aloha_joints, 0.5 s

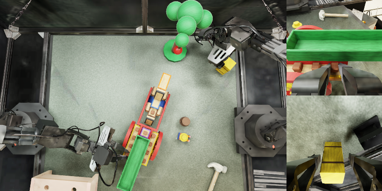R joints -59 15 20 -8 73 -12, 276 -328 53, -22 -25 -94, 76 -65 0, 54. L joints -8 0 56 24 -26 -14, -89 63 103, -30 -82 -49, -94 34 -1, 11. Camera 14 -3 861, 15 1 -99, 1 -100 0
[-0.139, -0.008, 0.978, 0.422, -0.450, -0.243, 0.19, -1.027, 0.266, 0.353, -0.137, 1.282, -0.212, 0.92]

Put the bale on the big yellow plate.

[-0.139, -0.008, 0.978, 0.422, -0.450, -0.243, 0.00, -1.024, 0.269, 0.354, -0.142, 1.286, -0.205, 0.20]
